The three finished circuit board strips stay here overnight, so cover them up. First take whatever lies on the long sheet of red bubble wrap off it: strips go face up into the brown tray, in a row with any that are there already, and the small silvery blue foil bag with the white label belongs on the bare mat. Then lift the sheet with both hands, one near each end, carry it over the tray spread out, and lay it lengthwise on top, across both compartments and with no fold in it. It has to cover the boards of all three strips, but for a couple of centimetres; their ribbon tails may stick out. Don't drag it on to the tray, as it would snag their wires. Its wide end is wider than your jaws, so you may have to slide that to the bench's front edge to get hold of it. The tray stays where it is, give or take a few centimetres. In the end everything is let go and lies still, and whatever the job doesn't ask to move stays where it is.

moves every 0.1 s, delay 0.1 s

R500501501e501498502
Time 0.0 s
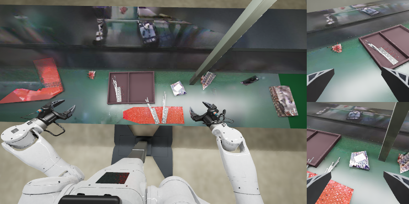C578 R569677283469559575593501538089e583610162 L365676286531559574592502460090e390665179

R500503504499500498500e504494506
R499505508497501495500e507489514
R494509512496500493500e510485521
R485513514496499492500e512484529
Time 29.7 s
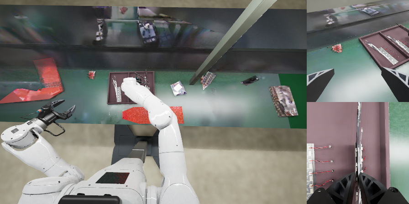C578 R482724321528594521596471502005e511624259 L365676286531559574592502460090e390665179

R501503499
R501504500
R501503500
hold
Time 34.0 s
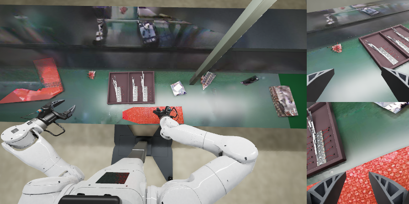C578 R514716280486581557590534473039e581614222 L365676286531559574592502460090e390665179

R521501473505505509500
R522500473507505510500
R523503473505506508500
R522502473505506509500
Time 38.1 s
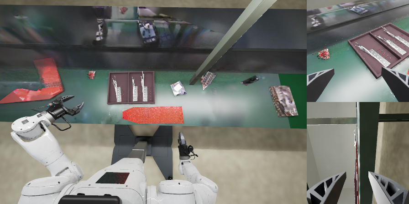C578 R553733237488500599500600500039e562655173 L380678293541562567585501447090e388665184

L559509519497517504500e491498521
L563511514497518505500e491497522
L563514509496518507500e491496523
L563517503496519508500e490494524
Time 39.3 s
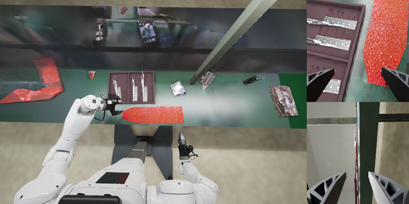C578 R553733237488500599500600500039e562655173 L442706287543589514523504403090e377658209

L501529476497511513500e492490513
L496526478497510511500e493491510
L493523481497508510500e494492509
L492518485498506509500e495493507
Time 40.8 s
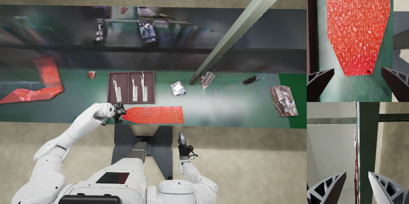C578 R553733237488500599500600500039e562655173 L440723273521598501501500400090e372652215

L502504500e498496505
L502505500e498496506
L498504501
L499504501
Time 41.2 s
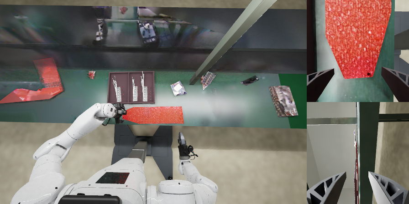C578 R553733237488500599500600500039e562655173 L441725273521598500501500400090e372652216

L500504500
L501505499
L502505499
L502505499
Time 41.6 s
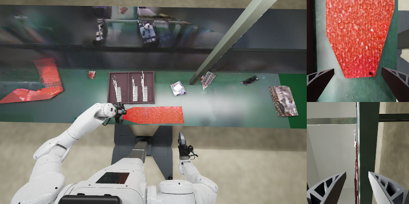C578 R553733237488500599500600500039e562655173 L440727273521598501501501400090e372652216

L502504499
L502505499e500498504
L501505499e500498504
L499504500
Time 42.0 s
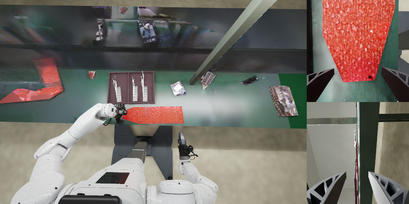C578 R553733237488500599500600500039e562655173 L441729273521598500501500400090e373652216

L499504501
L500505500
L501505499
L502504499
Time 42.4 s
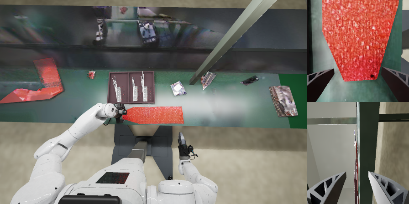C578 R553733237488500599500600500039e562655173 L440730273521598501501501400090e373652217

L502504499499501500500
L502505499
L501505500
L501504500
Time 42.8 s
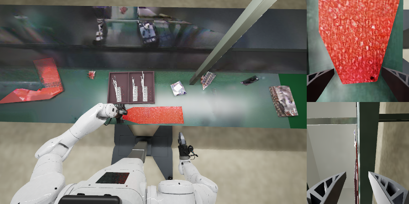C578 R553733237488500599500600500039e562655173 L441732273521598500500500400090e374653217

L501503499
L502503499
L501503499
L501502499
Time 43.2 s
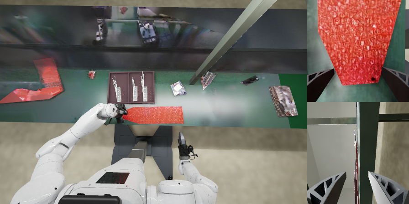C578 R553733237488500599500600500039e562655173 L441733273521598500500500400090e374653217

L501502499
L501502500
L500500500
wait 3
L500500500500500500460
L500500500500500500460
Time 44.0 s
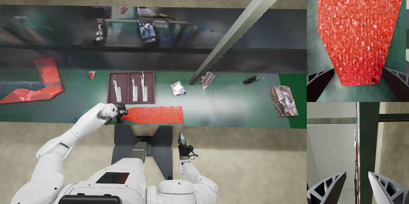C578 R553733237488500599500600500039e562655173 L441733273521598500500500400083e374653217

L500500500500500500460
L500500500500500500460
L500500500500500500460
L500500500500500500460
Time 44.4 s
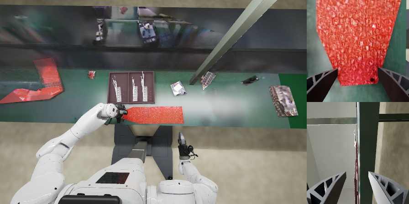C578 R553733237488500599500600500039e562655173 L441733273521598500500500400075e374653217

L500499500500502500490
L501499500500504500490
L500499501500505500490
L500499500500505500490
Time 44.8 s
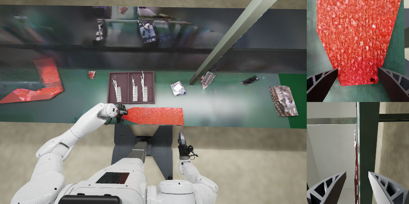C578 R553733237488500599500600500039e562655173 L441733273521598499497500400075e374653217

L499499501500505500490
L499500500500505500490
L499500501501505500490
L500500500500505500490
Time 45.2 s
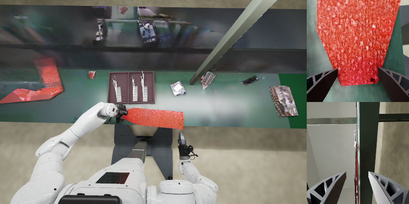C578 R553733237488500599500600500039e562655173 L441733273521598498490500401075e374652219

hold
hold
hold
hold
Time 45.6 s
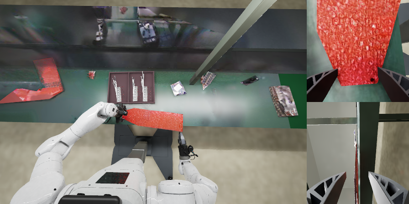C578 R553733237488500599500600500039e562655173 L441733273521598497487500401075e374652219

R499499506
R498499512
R498498514
R498499514
R498499515500501500500e498500496
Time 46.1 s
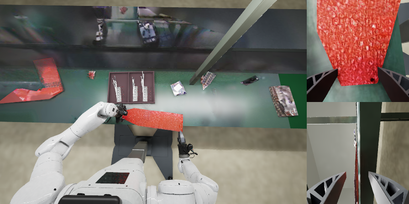C578 R552733241487500599500600500039e562655174 L441733273521598497486500401075e374652219

R499499515e498500494
R501498511 Le497496504
R499499509 Le497495504
R499500507 L497499502
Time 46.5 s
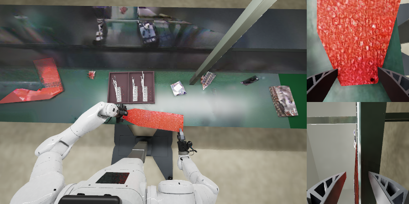C578 R551733245488500599500600500039e562655173 L441733273521598496486499401075e374651220

R500499506
R500500504500500500460
R500500502500500500460e498500496
R500499501500500500476e498500495
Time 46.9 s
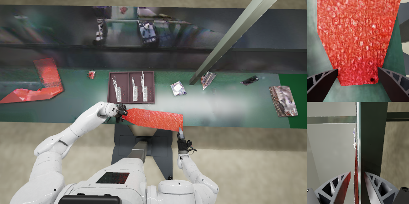C578 R551733247488500599500600500015e562655174 L441733273521598497486500401075e373651220

R501500500500501500495
hold
R500499501500500500496
R500493500 L501493500
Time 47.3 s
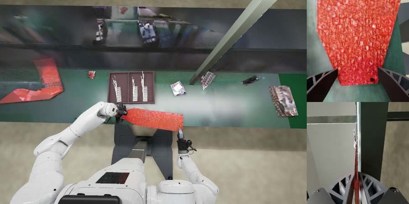C578 R551733247488500599500600500005e562654173 L441733273521598497486500401075e373650220

R499486500 L502486499
R498476500 L504476499
R497468501 L504469500
R498468501 L502469501
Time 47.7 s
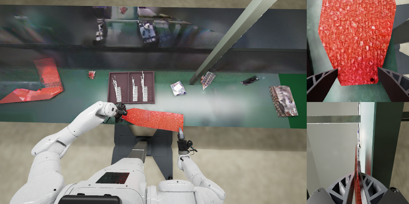C578 R550726247489500599500600500005e567649170 L442726273521598496486499401075e372648221

R498472501e514478490 L501473501e490484510
R499485501e505488491 L500485501e493488508
R500494501 L498495503
hold
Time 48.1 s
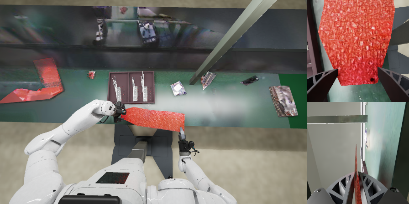C578 R550717248489500599500600500005e572642168 L442718273521598497486500401075e369644224

hold
hold
R492491510 L492492507
R485483519500498500495 L485484514500499501490
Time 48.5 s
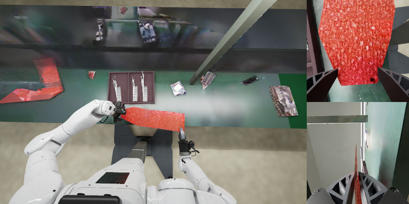C578 R549717248489500599500600500005e573641168 L442717273521598497486499401075e368644224

R480473530501497500495 L477474522501497500490
R477469536501497500495 L473469526501497500490
R474467538501497501495 L471468529501497500490e486472511
R474467538501497501495 L473468528501497500490e487470512
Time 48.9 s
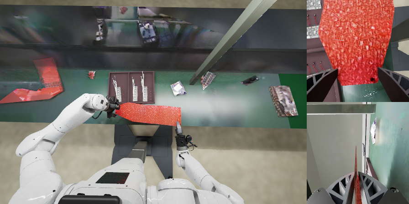C578 R541707260485501599500600499005e577637171 L433707281521598497489499401074e365638226

R479470533 L473472526501497501490
R482475528501498500496 L479476522
R487482520 L485483515
R490486515501498500496 L489487512500498500490e495482506
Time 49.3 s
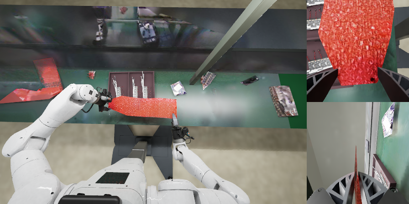C578 R532697272482500598500600500005e580634176 L423697290521598498493500400074e361629229

R491494512 L492495509e495483506
R492498512 L489499510
R491500511 L491502509
R492502511500499500496 L492504508500499500490
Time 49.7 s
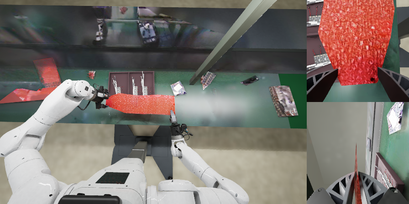C578 R529695277481500598500600500005e580635177 L419695294521598498494500400074e360625231

R493502511 L492505508
R493503511500499500496 L493505508500499500490e499491504
R492503511 L494505508e499490504
R492503511501499500496 L490503509501499501490
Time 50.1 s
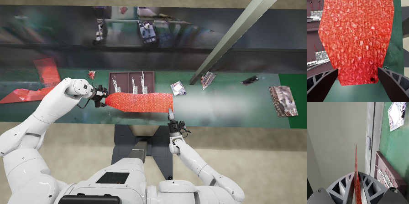C578 R525696282480500598500600499005e578639179 L416698297521598498495499400074e360624232

R492503511 L492504509
R492504511500499500496 L492506508500499500490
R492503511 L493506508
R493503511500499500496 L493506508500499499490e501495504
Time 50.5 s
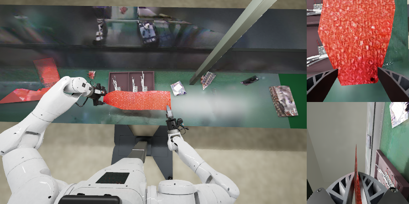C578 R522697286478500598500600500005e576643180 L412700300521598499496500400074e360623233

R493504511 L493506508e501494504
R493504511500499500495 L491505509500499501490
R492504511 L493506508
R492504511501499500495 L494507508500499500490
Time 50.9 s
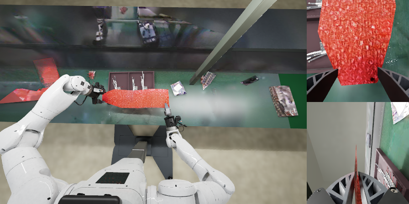C578 R519699290477500597500600500005e573646183 L409702303521598499498500400074e361622234

R492504511 L493507508
R492504511500499500495 L493507508500499500490
R492504511 L493508507
R493505510500499500496 L493509507500499500490
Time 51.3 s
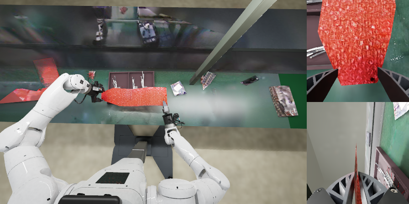C578 R516700295476500597499600500005e571649185 L406705306521598500499500400074e362622235

R493506510 L493510507e503497505
R492505511500499499496 L494509508500499500490e503497506
R492505511 L493507508
R493505510501499500496 L495508508501499500490
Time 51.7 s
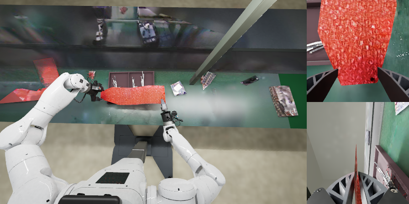C578 R513702299475500597500600500005e568653188 L402709309521598500500500400074e364622237

R493506510 L495510507
R493506510500499500495 L494510507500499499490
R493506509 L494510506
R493507509 L495511506
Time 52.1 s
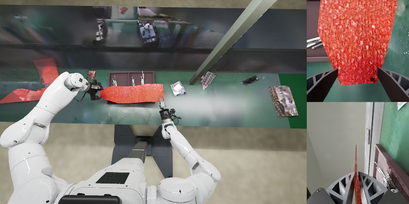C578 R510705303474499597500600500005e565656190 L399712312521598501501500400074e366623239

R493507509500499500495 L496511506500499500490
R494506508 L496511506
R496504505 L497507504
R496504504 L498507503
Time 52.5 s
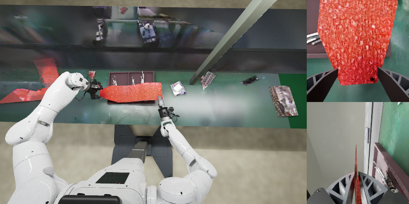C578 R508707306473499596500600500005e562658193 L397716314521598501502500400074e368625241

R496505505500499500495 L498508503
R497505505 L498508503
R497505504 L498508503500499500490
R496504503 L499508502
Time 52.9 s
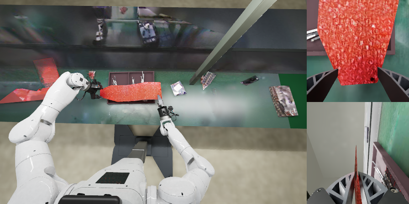C578 R507709308473500596500600500005e560659195 L396718315521598501503500400074e370626242

R497504503 L499508502
R498504503 L499506502
R498503502 L500506502
R498503502 L500506502
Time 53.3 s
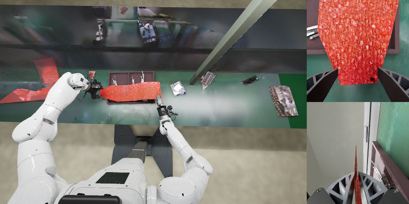C578 R506710309472500596500600500005e558660196 L395721316521598501503500400074e372627243

R499503502 L500506501
R499503501 L500505501
R499503501500499500495 L500505501
R499502502 L500505501
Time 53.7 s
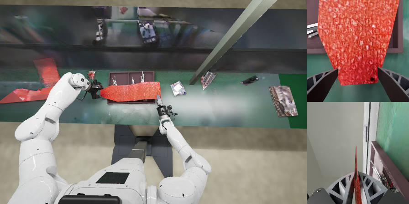C578 R505711310472500596500600500005e557661196 L395723317521598501503500400074e373628243

R498502501 L500505501
R498503500 L501505501
R498503500 L501505500
R498503500 L501505500
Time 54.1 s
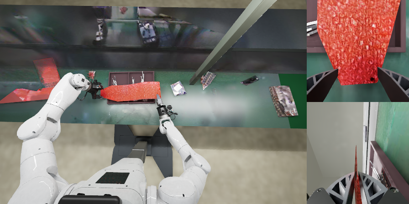C578 R505712310472500596499600500005e556661197 L394725317521598501503500400074e374629244

R498503500 L501506500
R498503500 L501506501
R498502500 L501504501
hold
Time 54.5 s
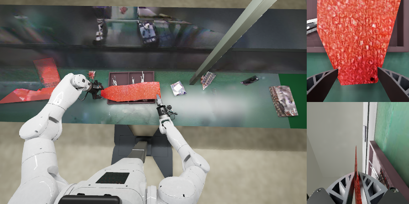C578 R505713310472500596499600500005e556662197 L394726317521598501503500400074e375629244

hold
hold
hold
hold
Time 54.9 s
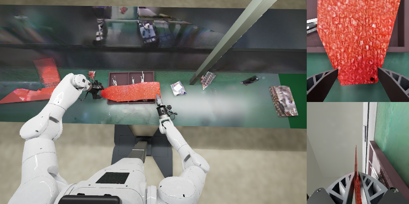C578 R505713310472500596499600500005e555662197 L394727317521598501503500400074e376629244

hold
hold
hold
hold
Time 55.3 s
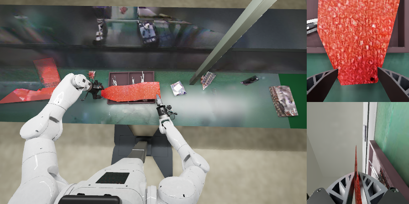C578 R505713310472500596499600500005e555662197 L394727317521598501503500400074e376630244

hold
hold
R500500500500500500540 L500500500500500500517
R500500500500500500540 L500500500500500500517
R501499501500500500540 L500500499500500500514
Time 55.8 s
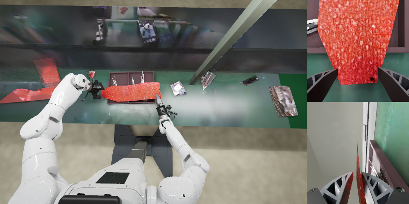C578 R504713310471500596499600500025e555662197 L394727317521598501503500400082e376630244

R501499501500500500540
R501500501500500500540
R501500500500500500525
R501500500500500499509
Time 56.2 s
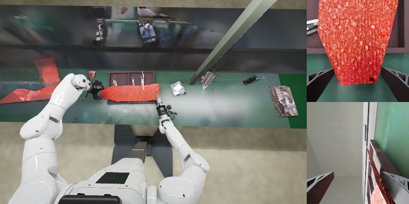C578 R504713310471499596499600500084e555662198 L395727317521598501503500400089e376630244

hold
hold
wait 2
R502500494 L499495500
R504500489 L497491500
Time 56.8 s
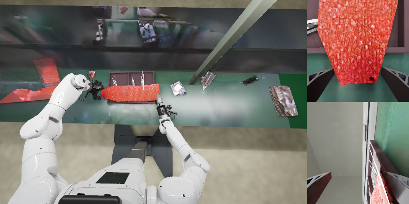C578 R505713310471500596500600500089e556661197 L395727317521598501503500400089e375629244

R505501486 L496488501
R503500490 L497490501
R504500490 L497489501
R505499488 L495487500
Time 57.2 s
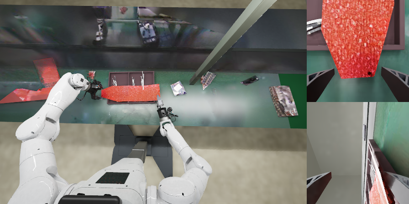C578 R506713305471500596500600500089e558660194 L393723317521598501503500400089e373628243

R505500486 L493485501
R505500486 L493485501
R504500489 L495487501
R507492483 L492481501
